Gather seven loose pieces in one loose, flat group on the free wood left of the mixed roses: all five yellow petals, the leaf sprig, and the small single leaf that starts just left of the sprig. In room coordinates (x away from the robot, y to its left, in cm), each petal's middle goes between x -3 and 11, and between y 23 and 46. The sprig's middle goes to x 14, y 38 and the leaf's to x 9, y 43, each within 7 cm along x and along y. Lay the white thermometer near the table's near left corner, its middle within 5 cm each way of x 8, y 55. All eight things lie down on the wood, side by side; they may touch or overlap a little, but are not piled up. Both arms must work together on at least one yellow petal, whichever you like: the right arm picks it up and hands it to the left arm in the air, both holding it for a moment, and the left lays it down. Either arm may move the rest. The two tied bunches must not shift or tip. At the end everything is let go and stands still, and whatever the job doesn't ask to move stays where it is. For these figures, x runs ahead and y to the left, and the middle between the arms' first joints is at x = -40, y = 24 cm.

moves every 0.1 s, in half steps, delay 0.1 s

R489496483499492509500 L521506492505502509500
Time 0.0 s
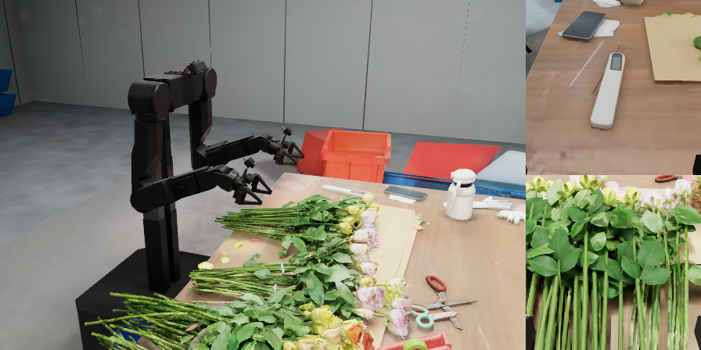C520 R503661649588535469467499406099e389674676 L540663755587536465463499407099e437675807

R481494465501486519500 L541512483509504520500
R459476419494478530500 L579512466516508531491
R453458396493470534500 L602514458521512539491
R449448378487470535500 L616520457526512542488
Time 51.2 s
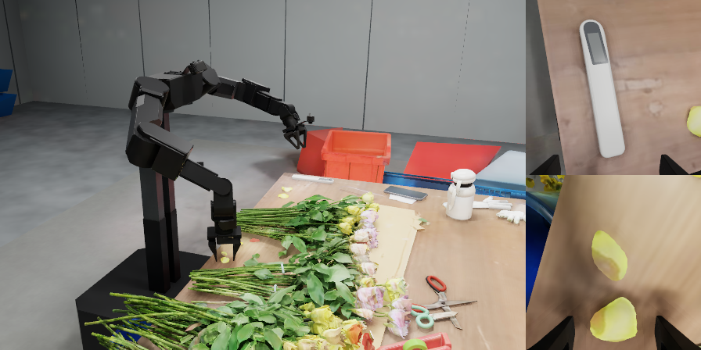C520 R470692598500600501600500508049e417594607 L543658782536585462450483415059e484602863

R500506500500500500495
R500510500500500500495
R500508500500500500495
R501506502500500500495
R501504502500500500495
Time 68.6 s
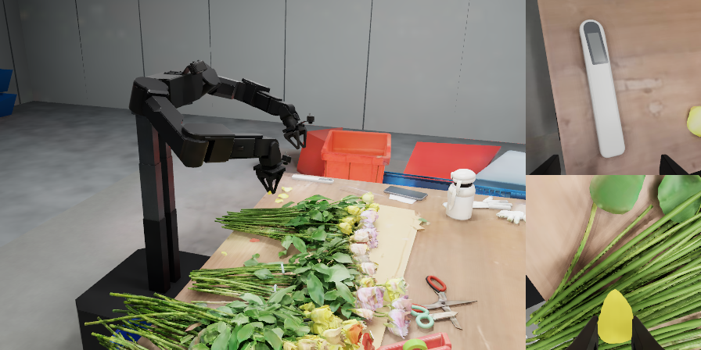C520 R507666674509599506570498429020e447597620 L543658782536585462450483415059e484602863

R572538625508506497500
R570554615506510498500
R571564610503510497500
R553578587503508497500
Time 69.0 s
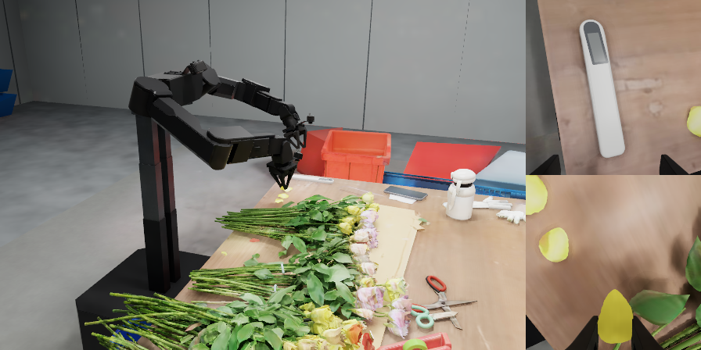C520 R519671698511599510567500426020e464605636 L543658782536585462450483415059e484602863

R538590563502506499500
R519584523499506503500
R510572503494504502500
R503552501
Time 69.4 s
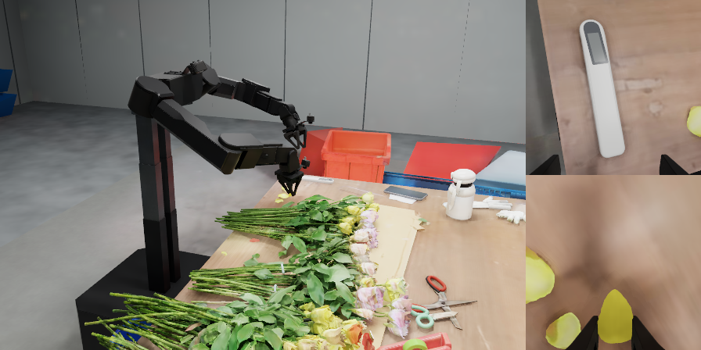C520 R528685711514598513564501423020e471614649 L543658782536585462450483415059e484602863

R501540508
R500528511
R498520511
R499516509
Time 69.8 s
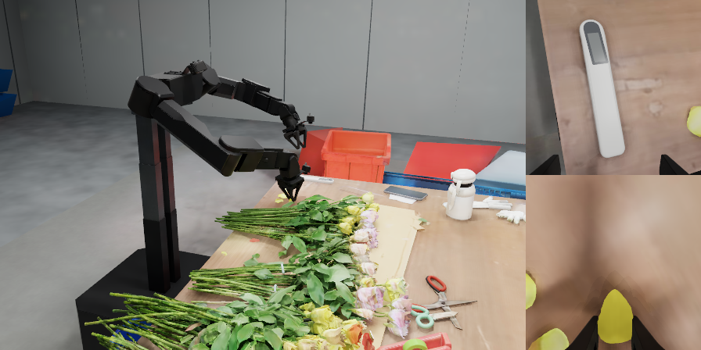C520 R528689711514598512563500422020e471616650 L543658782536585462450483415059e484602863

R499516509
R499516509
R499516509
R497514510
R500508504
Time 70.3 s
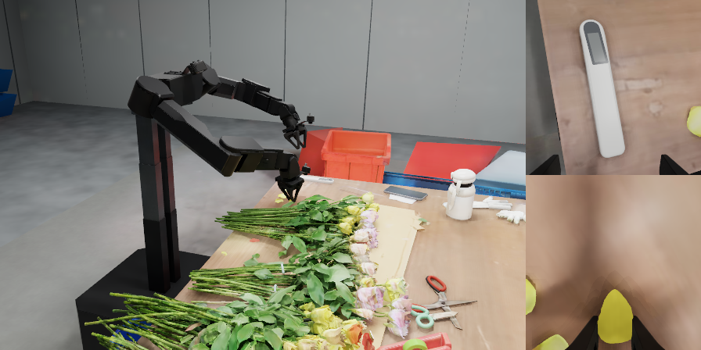C520 R528690711514598511563500423020e472617651 L543658782536585462450483415059e484602863

hold
hold
hold
hold
R498498501500500500514
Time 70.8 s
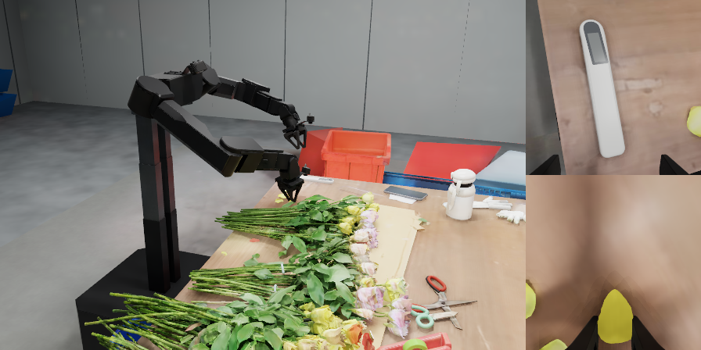C520 R528691712514598511563500423020e472617652 L543658782536585462450483415059e484602863

R498494501500500500514
R498486501503500501510
R499478503
R502456499502506499500
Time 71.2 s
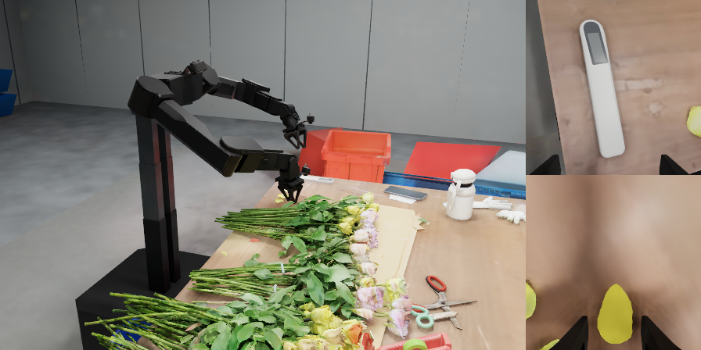C520 R528691711514598511563500423033e472617652 L543658782536585462450483415059e484602863

R500438500501508497500
R487408477504514494500
R474388446504522494500
R452404398505526496508
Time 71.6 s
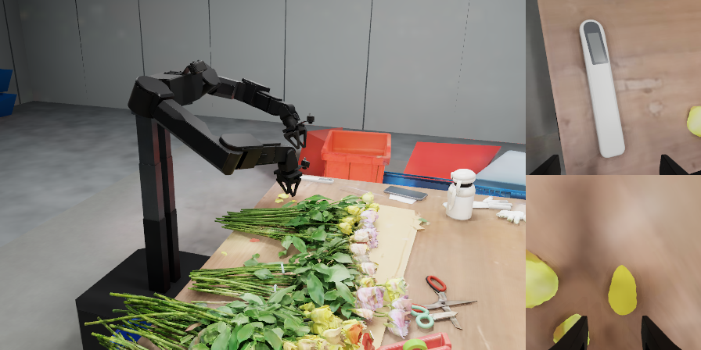C520 R526682710514599508557499418033e470614648 L543658782536585462450483415059e484602863

R440426384504526494508
R431448376505526496511
R433458376505526496507
R440470371505528496509e395468413
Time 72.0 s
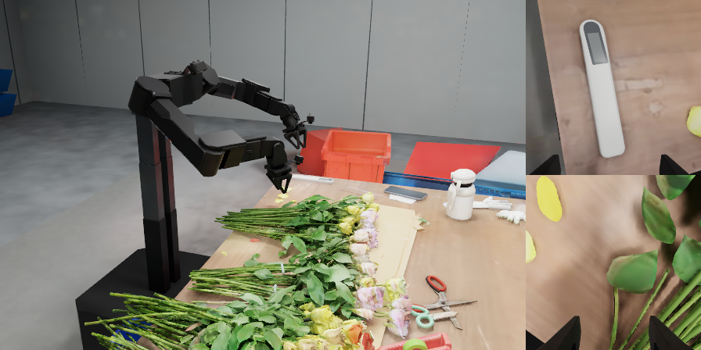C520 R516670687518598505539498408043e455608629 L543658782536585462450483415059e484602863

R439484369503528497506e393470422
R439490365501528497509
R439492365502530499507
R443492363501532497509
